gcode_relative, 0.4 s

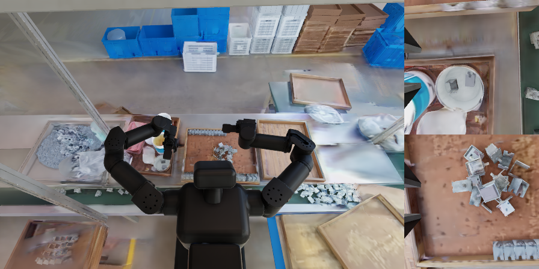R 438 -206 258, 14 -10 -99, 98 -15 15, 34. L 411 259 189, 6 18 -98, 7 98 18, 39. Camera -198 20 1274, 56 3 -83, 1 -100 -2

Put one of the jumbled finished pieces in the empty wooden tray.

T1 G91 G1 X17.9 Y47.2 Z-46.5 A5.3 B8.3 C4.3 S33.3
